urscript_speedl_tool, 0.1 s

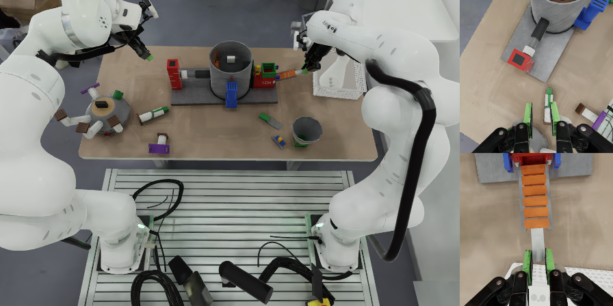R 334 905 818, -21 98 -1, -4 0 100, 16. L -264 707 696, 29 93 22, 55 3 -83, 22. Camera 1009, 2 91 43, 100 -2 0

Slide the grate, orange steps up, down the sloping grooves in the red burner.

speedl(in_tool([0.028, 0.001, 0.019, 0.00, 0.00, 0.00]), a=5) # right
rq_move(255) # right
speedl(in_tool([0.000, 0.000, 0.000, 0.00, 0.00, 0.00]), a=5) # left
rq_move(189) # left
